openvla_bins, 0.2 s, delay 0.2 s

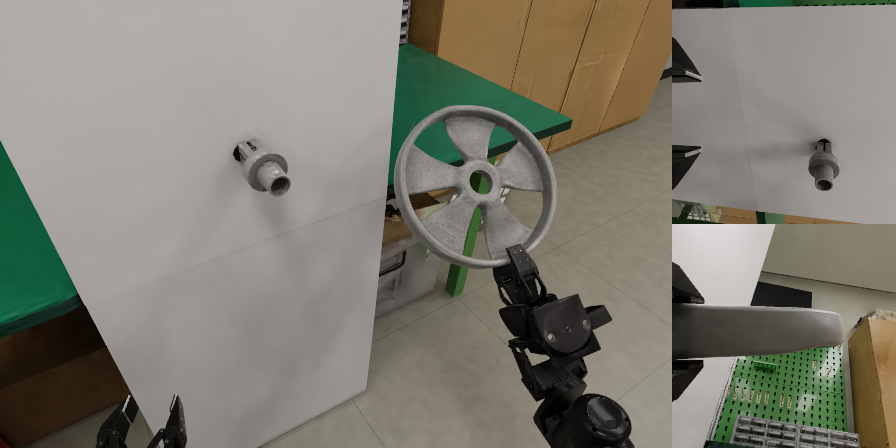R 293 52 796, -31 -93 19, -17 25 95, 38. L -220 222 561, -1 -60 80, 100 -5 -2, 50. Camera 559, 0 -78 -63

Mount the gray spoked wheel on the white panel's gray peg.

109 137 119 142 124 128 1 136 119 129 120 125 120 120
